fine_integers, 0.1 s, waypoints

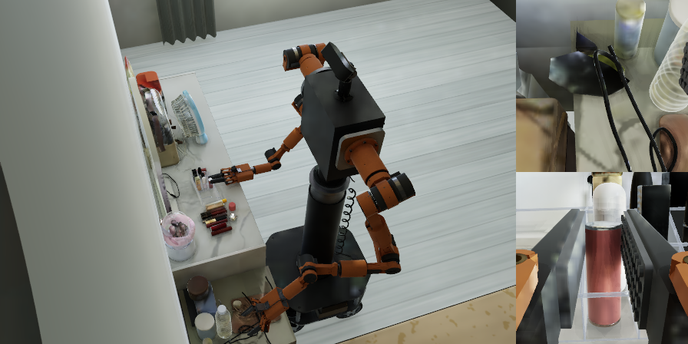R 420 -331 54, 99 8 11, 9 -100 -4, 18. L 464 401 64, 73 3 -68, 1 -100 -3, 72. Base. Camera 649 1169 1839, -19 -63 -76, -96 29 0
41964,-33057,5446,-20350,-423,-22666,1763,46387,40080,6363,-28516,35,-12369,7204,0,0,0

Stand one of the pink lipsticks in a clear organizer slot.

41932,-32956,5295,-20438,-573,-22681,2531,46411,40124,6402,-28525,22,-12372,7204,0,0,1
